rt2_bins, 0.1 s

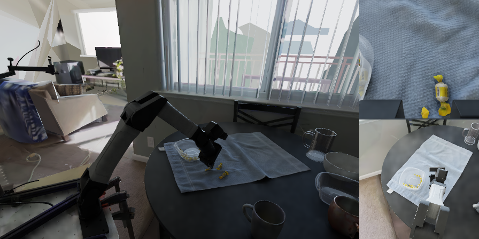R 519 -2 28, 60 18 -78, 27 -96 -1, 12. Camera 7 -527 587, 50 77 -40, 84 -54 0

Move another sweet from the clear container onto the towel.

0 129 127 127 128 127 127 227
